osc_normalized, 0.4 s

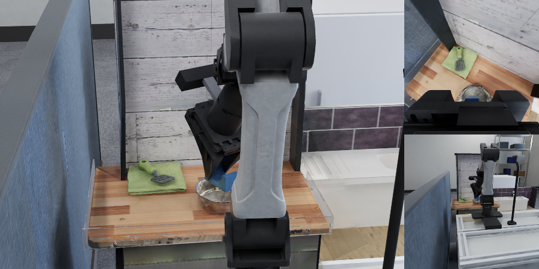R 296 17 63, 47 29 -83, 50 -87 -2, 27. Camera -683 144 582, 91 -9 -41, -10 -99 0

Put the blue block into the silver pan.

[0.025, -0.002, -0.115, -0.009, 0.010, -0.009, 1.00]
